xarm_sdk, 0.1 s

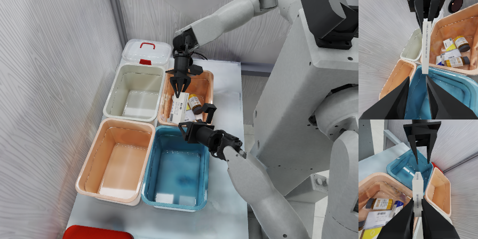R 414 -147 280, -3 86 -51, 75 35 55, 12. L 380 -17 276, 68 -59 -44, -71 -38 -59, 36. Camera 351 451 1030, 6 -54 -84, -99 -11 0
right.set_servo_cartesian([414.2, -146.5, 280.1, 132.6, -41.1, 150.6])
right.set_gripper_position(110)
left.set_servo_cartesian([380.2, -16.5, 276.2, -126.9, -42.5, -103.9])
left.set_gripper_position(339)

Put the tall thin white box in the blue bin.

right.set_servo_cartesian([417.6, -139.6, 280.6, 129.6, -41.5, 153.1])
right.set_gripper_position(87)
left.set_servo_cartesian([377.2, -21.3, 276.9, -127.9, -41.6, -105.3])
left.set_gripper_position(330)
